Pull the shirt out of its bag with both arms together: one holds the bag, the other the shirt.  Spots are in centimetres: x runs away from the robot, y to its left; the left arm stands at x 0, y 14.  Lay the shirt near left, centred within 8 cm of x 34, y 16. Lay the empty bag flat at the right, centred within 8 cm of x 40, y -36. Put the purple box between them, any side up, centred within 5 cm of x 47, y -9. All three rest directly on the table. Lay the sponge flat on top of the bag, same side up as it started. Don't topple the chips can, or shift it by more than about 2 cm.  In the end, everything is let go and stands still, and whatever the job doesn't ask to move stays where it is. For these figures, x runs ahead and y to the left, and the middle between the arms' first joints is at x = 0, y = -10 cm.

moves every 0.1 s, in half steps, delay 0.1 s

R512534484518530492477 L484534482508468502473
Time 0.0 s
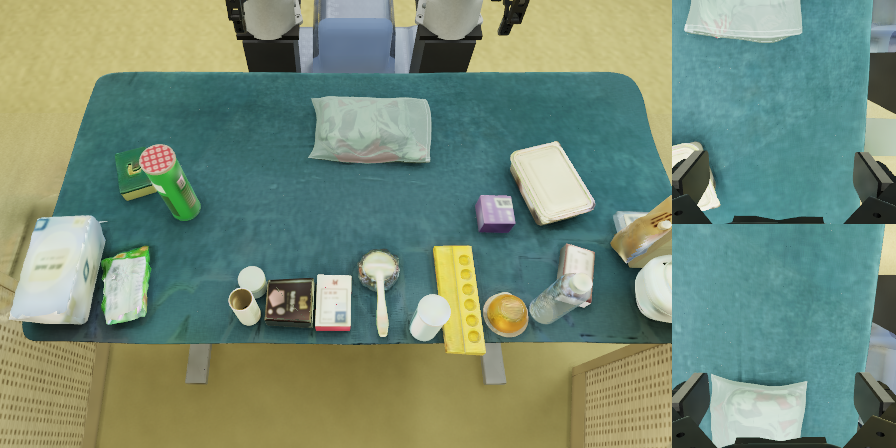C563 R454662444499600498496502600085e451578563 L577663445498600502500498600085e576577561

R526568470538560485477 L467568463516438506473
R533588453548566483480 L455588447520432506476
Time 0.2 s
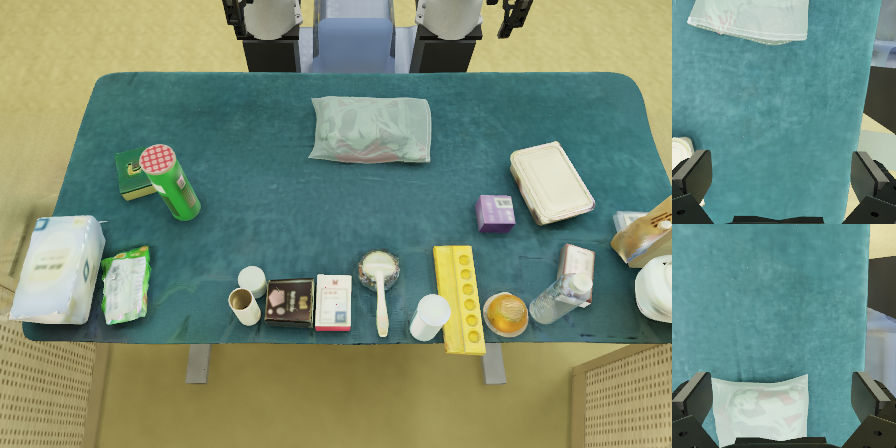C563 R456669443506599511519488598073e452574551 L574670442495600507476492597073e575575553

R533578449542566483489 L457580449518430506485
R533568463540566483500 L461568455516430508494
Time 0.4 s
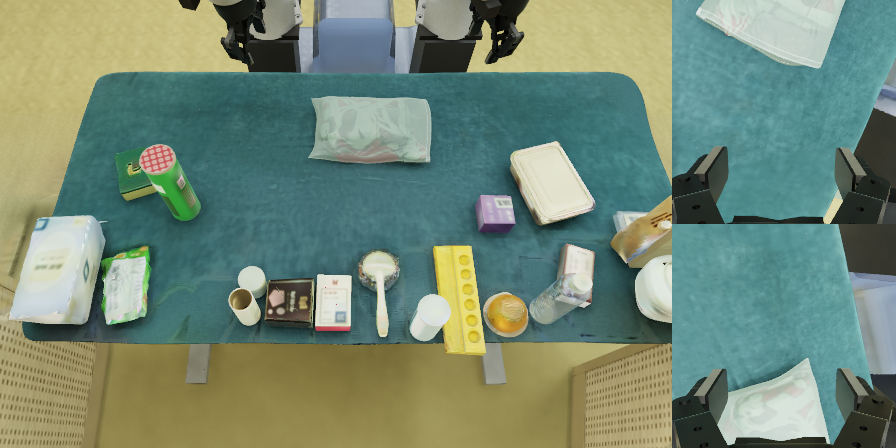C563 R460679437517596525541471586062e452571533 L569679437490599512451485586058e574571541

R533572465542566483500 L461574455514432510500
R533578457534566471500 L461580451512432512500
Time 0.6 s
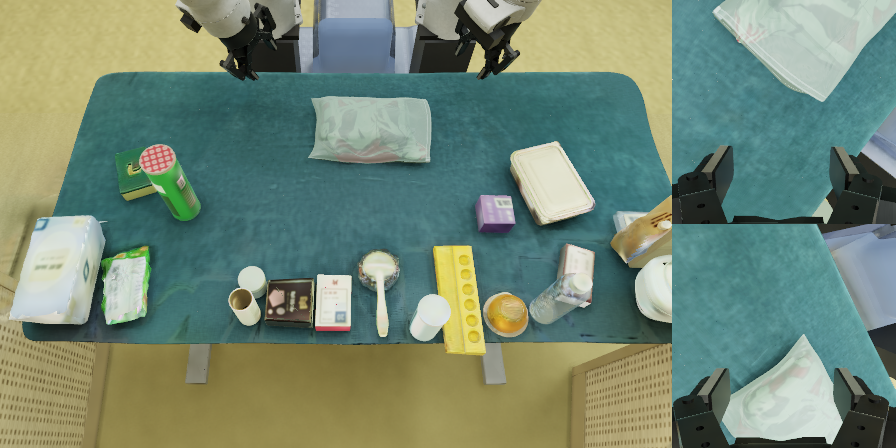C563 R463686434530589533559455567062e451571518 L565686432483598514431478569058e574570530

R535576453523566460500 L459578453510430514500
R529574458515568456500 L459572455508430516500
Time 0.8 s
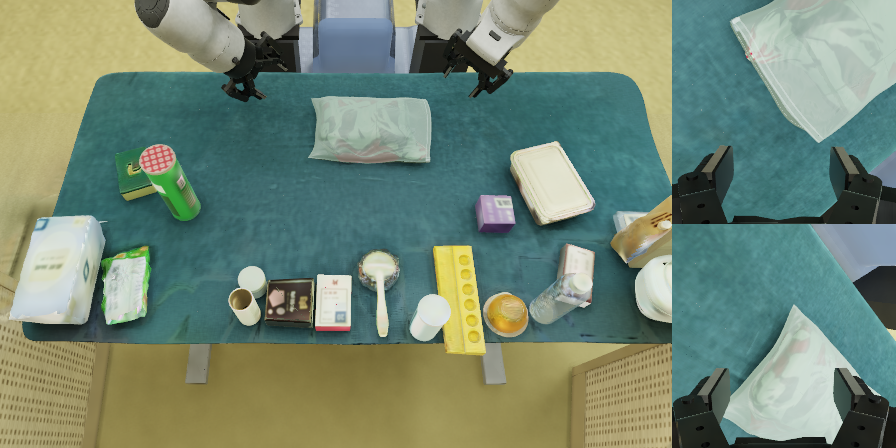C563 R467695429551580531566440546062e449573506 L561695427474596512416472546058e575570521

R533578459515566456500 L461570457506430518500
R535578457515566458500 L465568463506440516500
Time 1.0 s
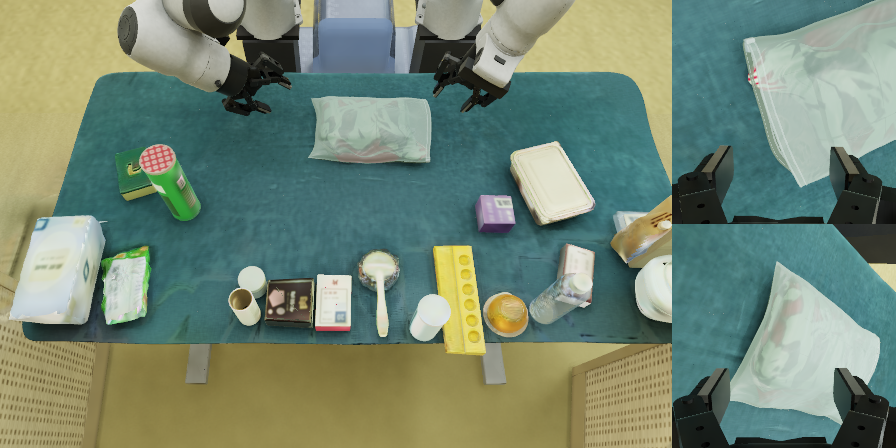C563 R470703425570569520564427525062e446576497 L557702423465594507409465521058e575572513

R531572458513566458500 L468566469504452512500
R526560470506546470500 L474556478502472506500
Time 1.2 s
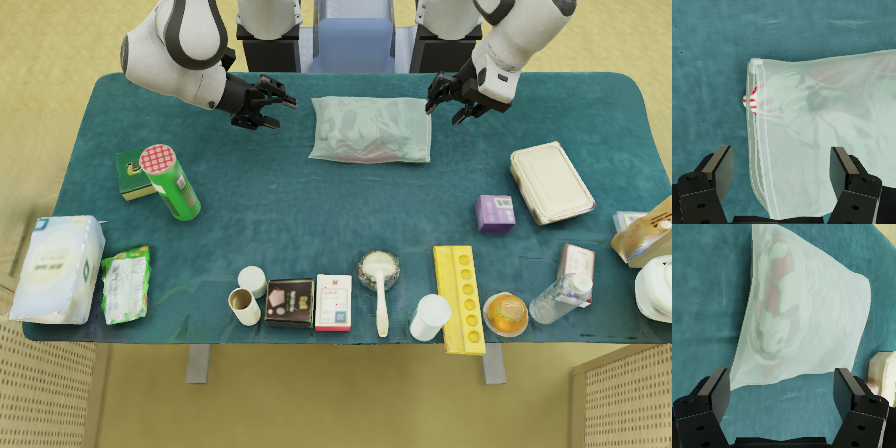C563 R473710420583556504556417504062e444581488 L554710420460592502408460503058e575573506

R524556480502526484500 L478550484500488504500
R528544482502510494500 L486544492
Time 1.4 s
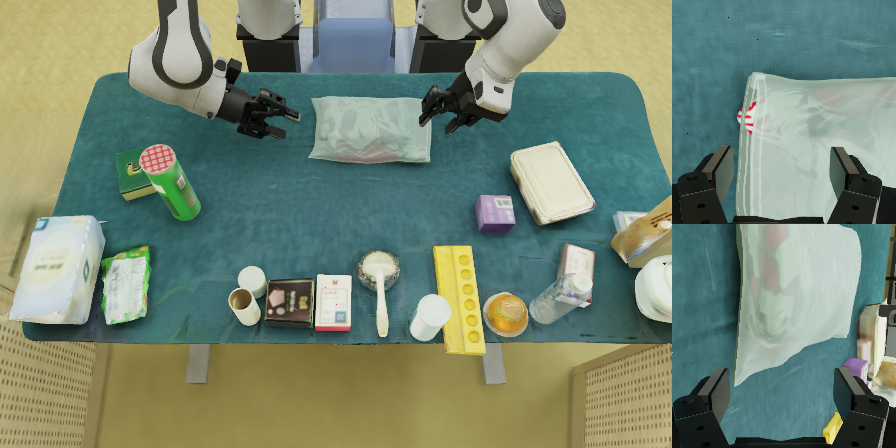C563 R475717419586550496550413498062e442584483 L551715419459591500409459499058e575575500

R524542490 L492540494
R514532496 L494530498
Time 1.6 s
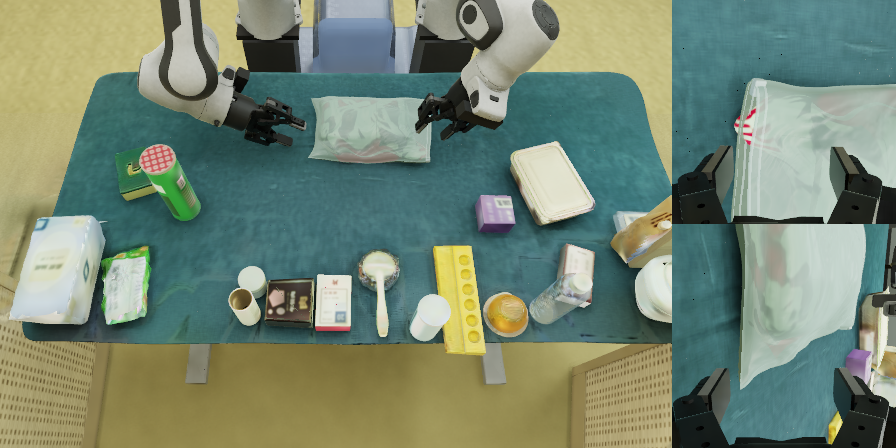C563 R478721418587549496549413497062e442586479 L551719418459591500409459498058e575576497

R510524496 L492520496
R506510496 L496510496
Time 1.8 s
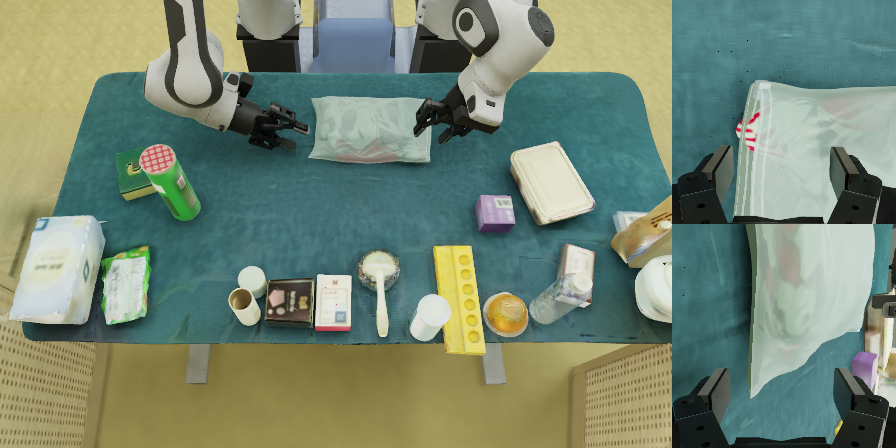C563 R479723417587549495549413497062e442588477 L550721418459591500409459498058e575577494

R502504498 L498504498
hold
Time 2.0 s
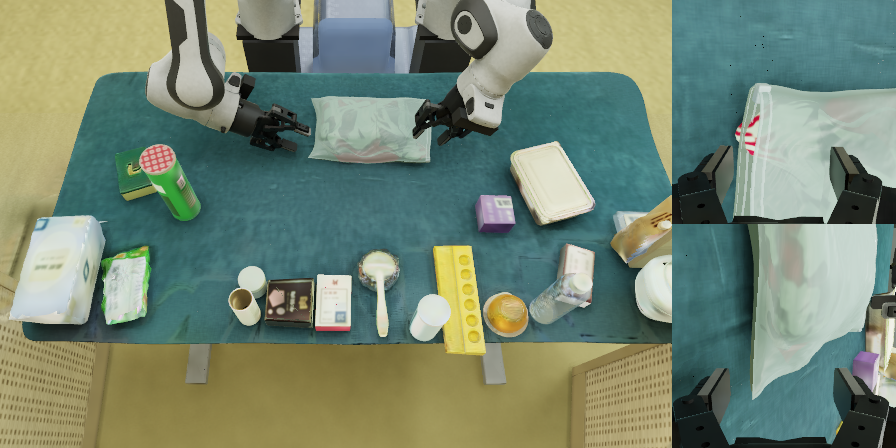C563 R479724417587549495549413497062e442588477 L550722418459591500409459498058e575577494

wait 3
L498518498
L496536496
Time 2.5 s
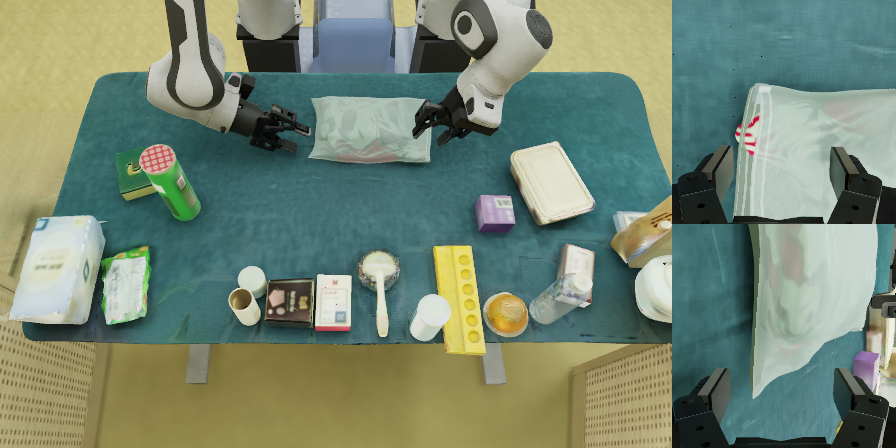C563 R479724417587549495549413497062e442588477 L550722418459591500409459498058e575578492

L494548496
L492542494498500498500
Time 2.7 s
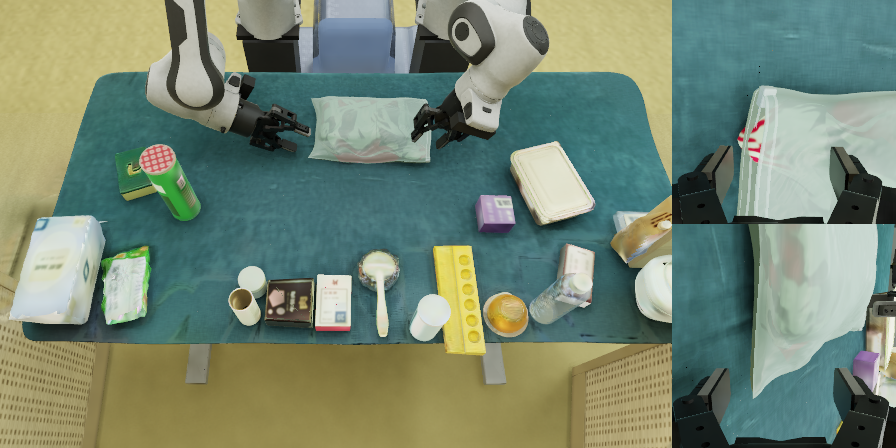C563 R479724417587549495549413497062e442588477 L550728418459591500409459498058e575580489

L486522496
L480512500
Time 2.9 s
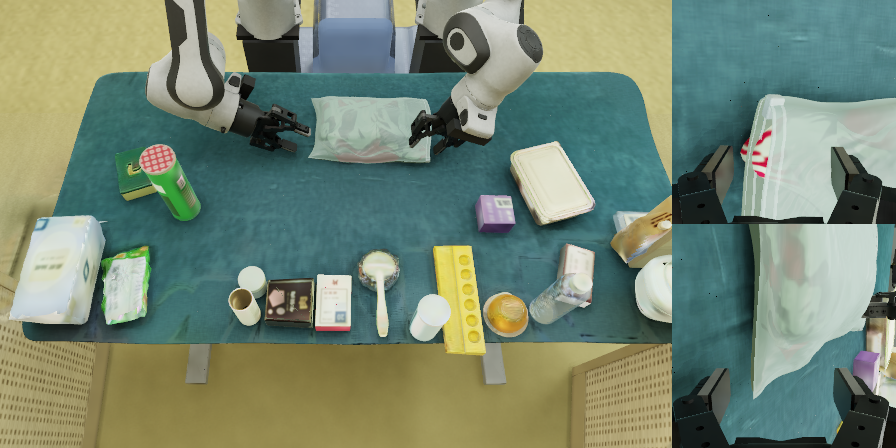C563 R479724417587549495549413497062e442588477 L549731417460592499408460499058e574581486

L486506500
L496504500
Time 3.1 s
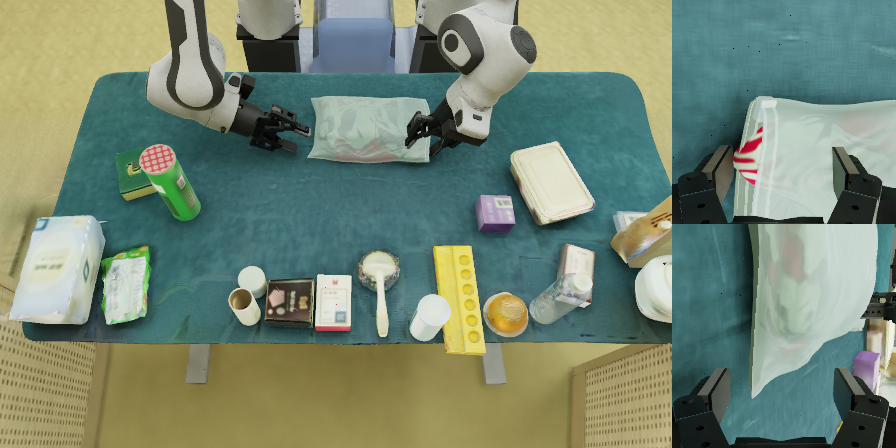C563 R479724417587549495549413497062e442588477 L547731417460591499409460499058e574582486

L502500500500500500460
L504496500500500500460
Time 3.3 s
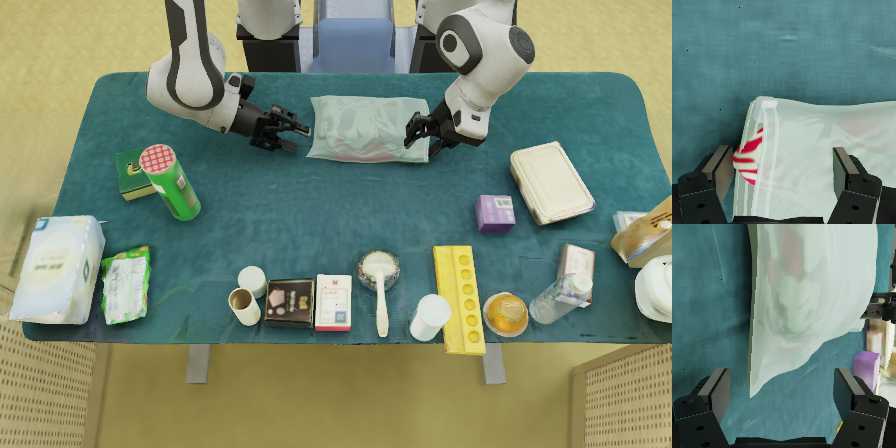C563 R479724417587549495549413497062e442588477 L547731417460591499409460499057e574582486

L504492500500500500460
L504490502502500500460
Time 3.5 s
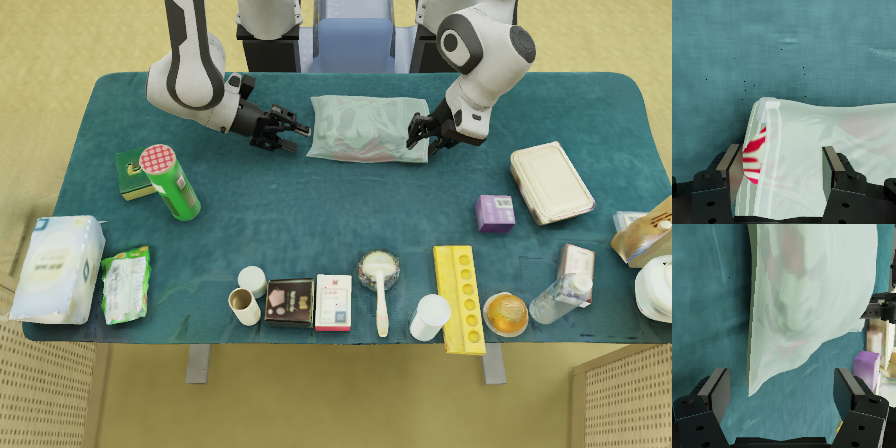C563 R479724417587549495549413497062e442588477 L547730417460591498409460499041e574581486

L504488502502502500463
L504488502502502500472
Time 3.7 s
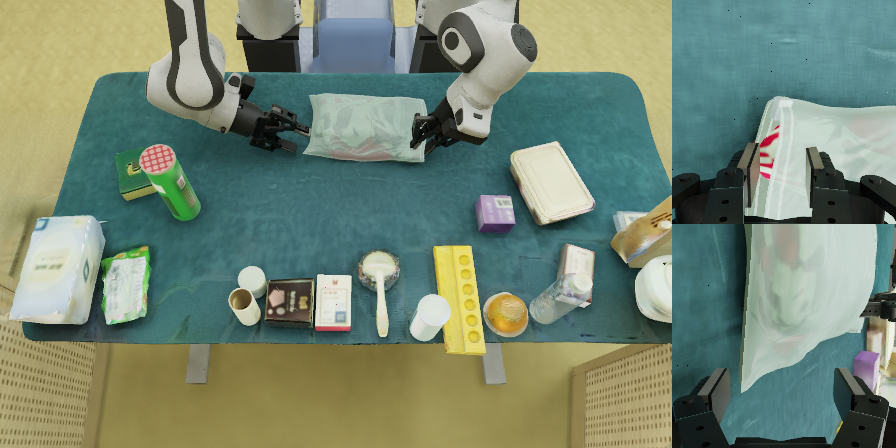C563 R479724417587549495549413497062e442588477 L547729417460591499409460499019e574581487

L504490502502500500481
L504492504502500500487
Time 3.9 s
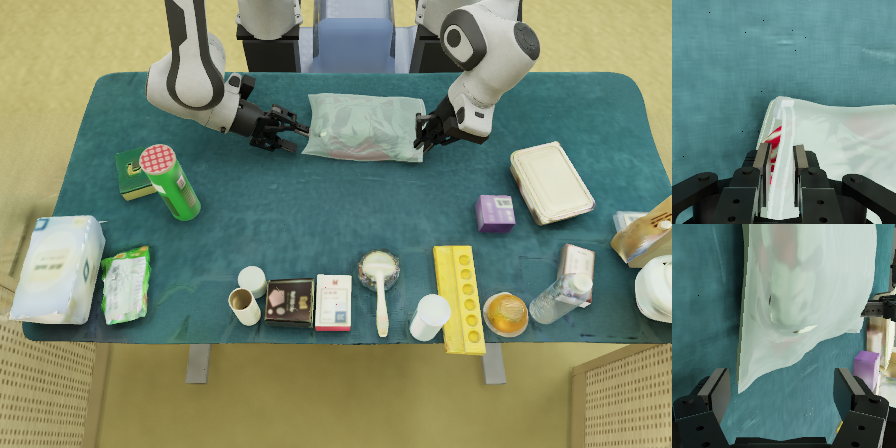C563 R479724417587549495549413497062e442588477 L547728417459591499409459499013e574580488

L506494502500500500488
L506494502500500500488
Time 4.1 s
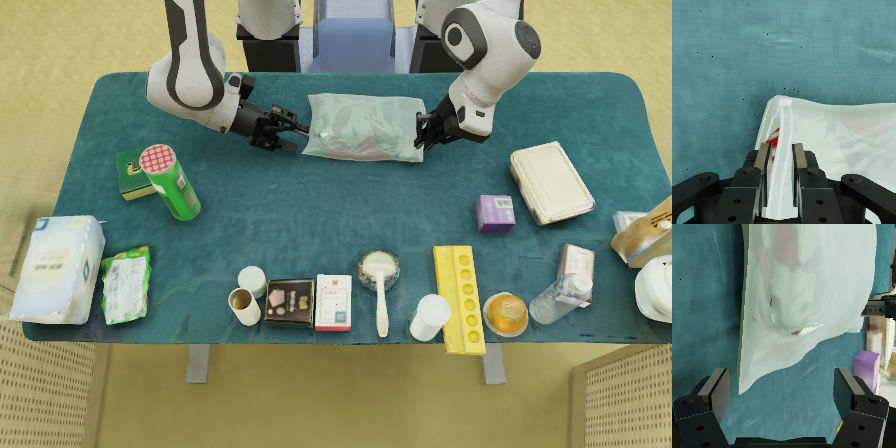C563 R479724417587549495549413497062e442588477 L548727417459591499409459499012e574580489

L504498502
hold
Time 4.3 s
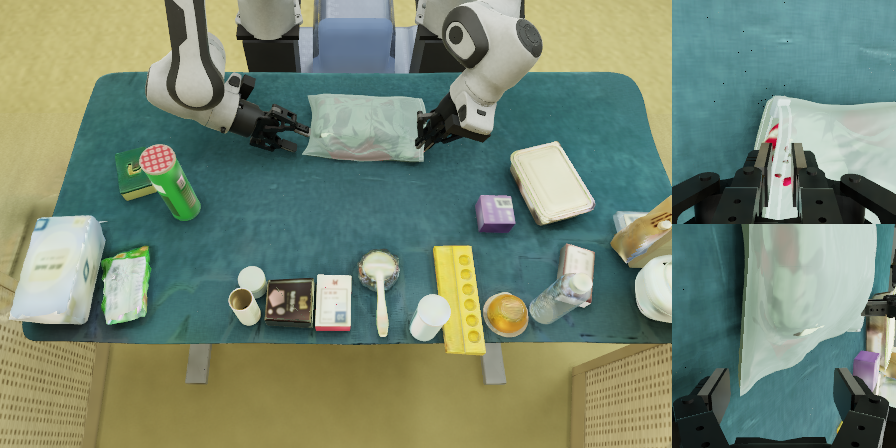C563 R479724417587549495549413497062e442588477 L548727417459591499409459499012e574580489

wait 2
R510510508500502502500
R520520516500504502500
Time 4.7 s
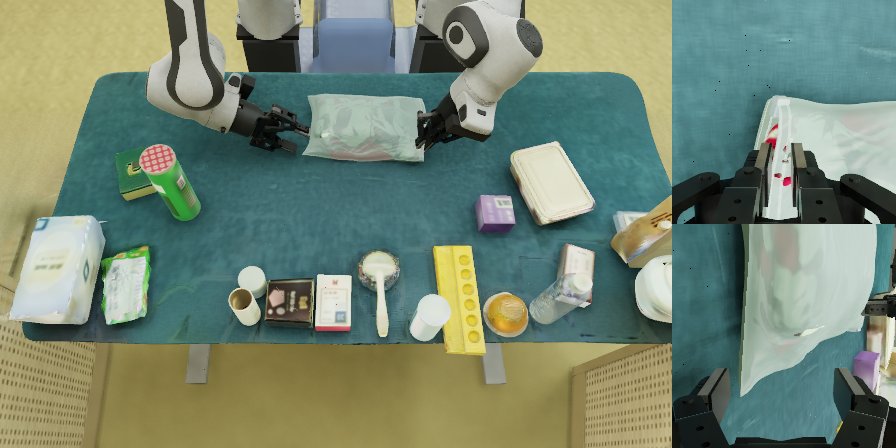C563 R479724417587550495550413497062e442588477 L548727417459591499409459499012e574580489

R532518517
R534506505
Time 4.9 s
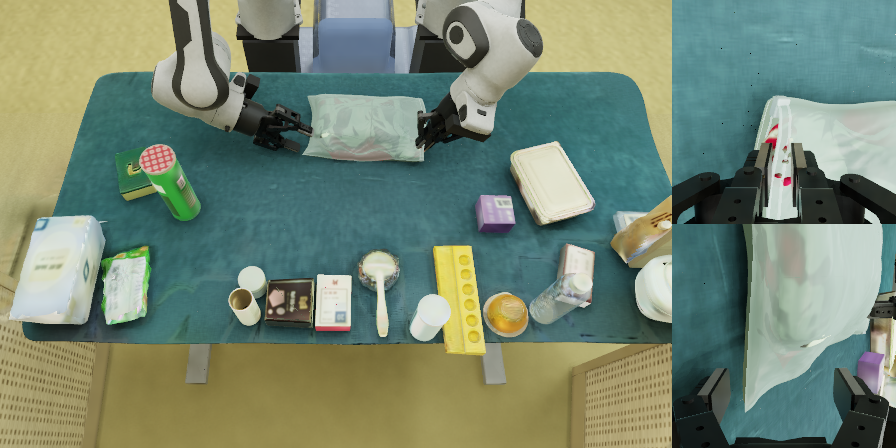C563 R483727420586550494550413496062e443589476 L548727417459591499409459499012e574580489

R532496495
R532498497
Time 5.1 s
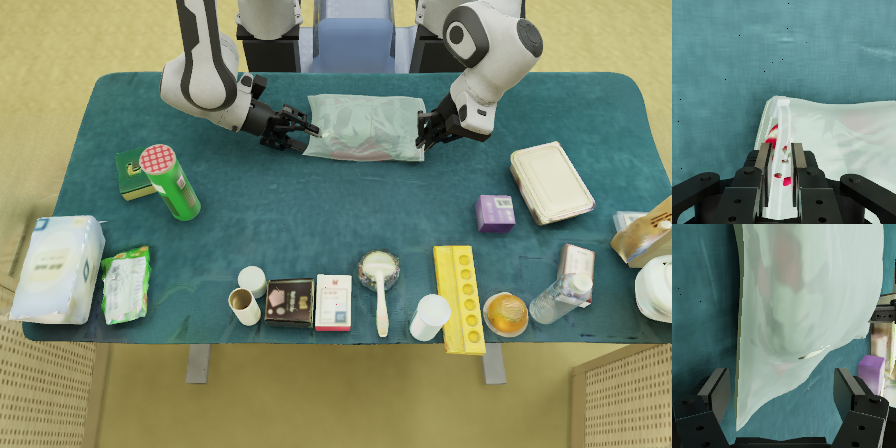C563 R486727419586550494550413497062e444589476 L548727417459591499409459499012e574580489

R534498499
R534498499
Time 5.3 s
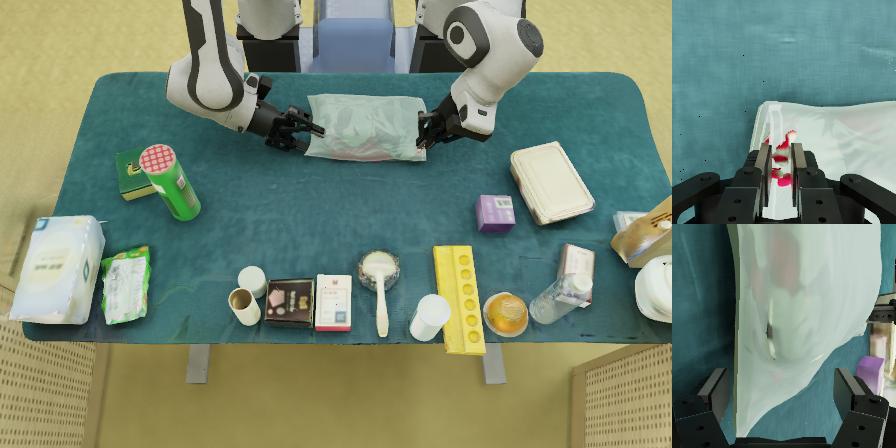C563 R489727419586550493550413497062e446589476 L548727417459591499409459499012e574580489

R522498500
R508498500
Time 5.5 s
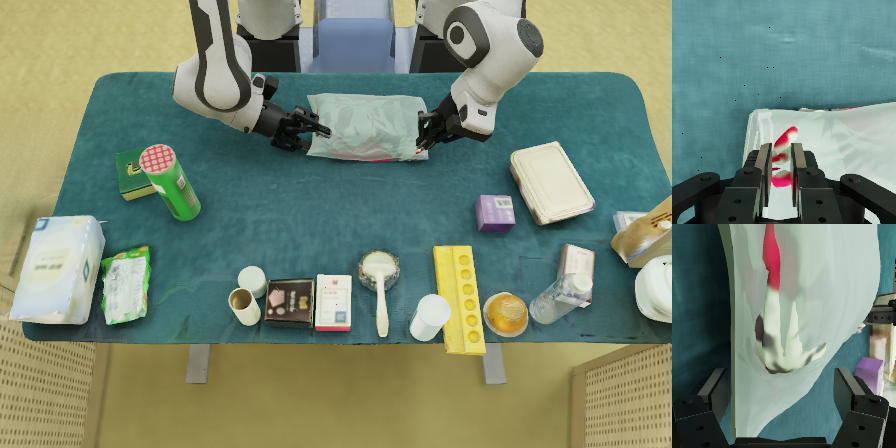C563 R492727419586550494550414497062e446589476 L548727417459591499409459499012e574580489

R500494502502502500460
R500492502502502500460
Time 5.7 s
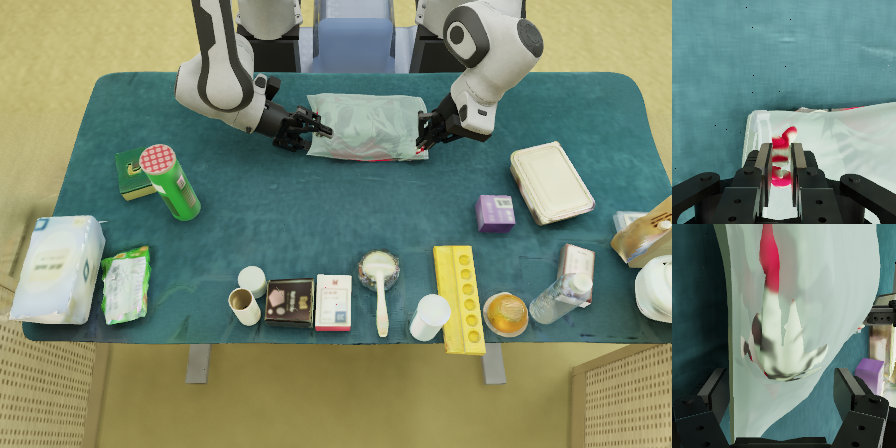C563 R492727418586550493550414496059e447588476 L548727417459591499409459499012e574580489

R502490502500500500460
R502492504500498500460
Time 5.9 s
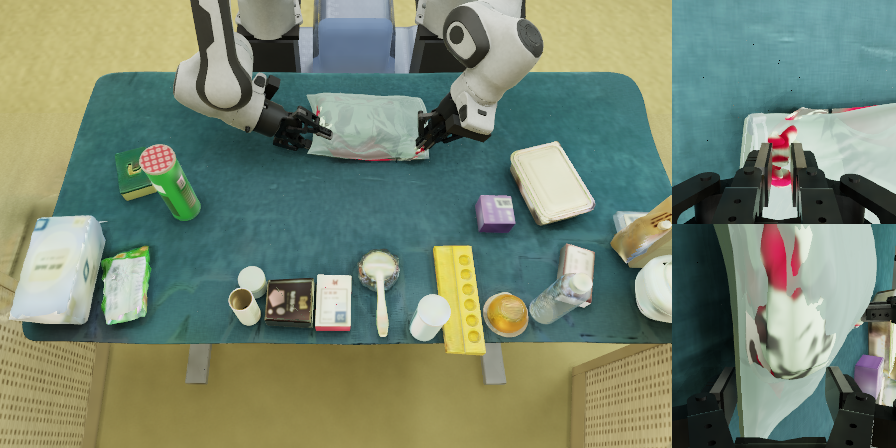C563 R491725418586550493550413496049e447588476 L548727417459591499409459499012e574580489

R502498504500498500460
R504498504500498500460
